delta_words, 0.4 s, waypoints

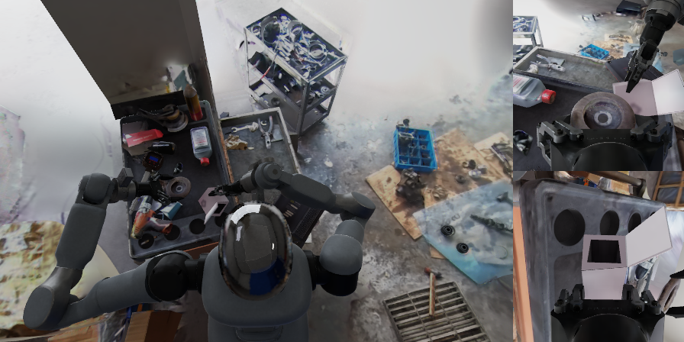R -173 1109 465, -73 68 4, -67 -70 -26, 54. L -304 1051 474, 71 63 31, 45 -8 -89, 98. Camera 1198, -1 89 46, 100 1 0

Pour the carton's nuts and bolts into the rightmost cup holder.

R left 5 down 1 near 6 tipaway 1 ccw 1 close 15 L right 0 tipaway 0 close 14
